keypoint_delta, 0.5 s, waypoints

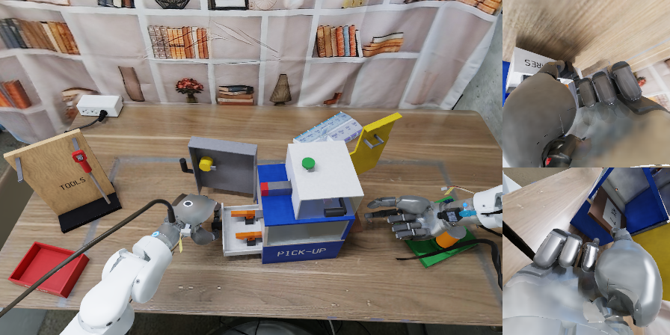R 289 672 402, -100 9 0, -9 -100 0, 32, tips -56 -136 238, -53 -176 237, -21 -135 138, -1 -137 134, 13 -143 127. L -87 725 389, 21 97 15, -9 -13 99, 10, tips -59 156 214, -59 175 214, -33 154 123, -15 157 118, 1 164 112. Camera 789, 0 78 63, 100 0 0

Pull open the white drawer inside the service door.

R500500500500504500499495500t500500500i500501500 L485498498478505490476503509i500500500
